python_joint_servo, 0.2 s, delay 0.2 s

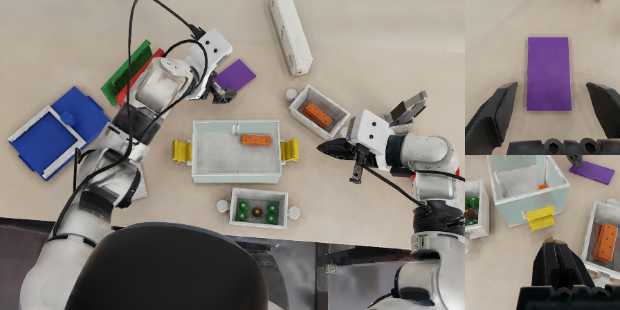R joints -39 -53 24 32 28 -5 78, 307 -147 61, 11 80 -58, 99 -13 0, 0. L joints -65 18 -23 35 -9 58 -33, 420 54 31, 48 -41 -77, -65 -76 0, 69. Camera 76 -27 682, 30 5 -95, 17 -99 0
right.servo_j([-0.685, -0.933, 0.412, 0.559, 0.489, -0.083, 1.363])
right.gripper.move(0.000)
left.servo_j([-1.135, 0.314, -0.409, 0.616, -0.165, 1.016, -0.569])
left.gripper.move(0.069)

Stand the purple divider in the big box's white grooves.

left.servo_j([-1.123, 0.289, -0.414, 0.717, -0.151, 0.915, -0.559])
